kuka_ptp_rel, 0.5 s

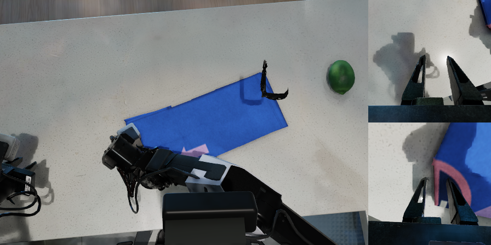R joints 61 153 -120 27 -20 26, 287 142 33, 26 24 -94, 47 -88 -10, 29. L joints 22 77 -22 -11 -24 29, 271 365 166, 53 -15 -83, -27 -96 0, 29. Camera 141 30 1014, 25 0 -97, -1 -100 0

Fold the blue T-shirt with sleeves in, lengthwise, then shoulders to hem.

R: PTP_REL {A1 0.06, A2 0.46, A3 0.91, A4 -1.55, A5 0.17, A6 0.20}
R: GRIP(0.0)
L: GRIP(30.2)
